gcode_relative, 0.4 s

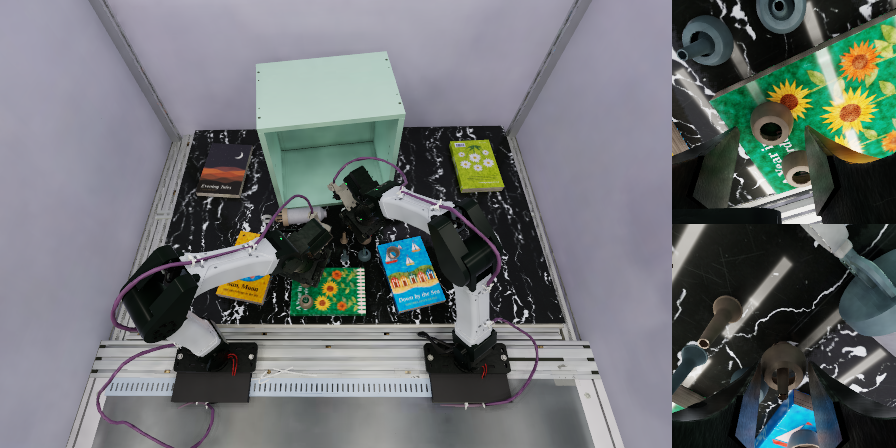R 337 -67 33, 25 23 -94, 67 -74 0, 37. L 199 93 48, 33 -15 -93, -40 -91 0, 53. Camera -170 -14 957, 51 3 -86, 1 -100 -2

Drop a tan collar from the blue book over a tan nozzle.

T1 G91 G1 X-0.7 Y0.0 Z-7.0 A0.0 B0.1 C0.0 S50.3
T2 G91 G1 X-0.2 Y0.2 Z-0.9 A0.0 B0.1 C-0.1 S23.5
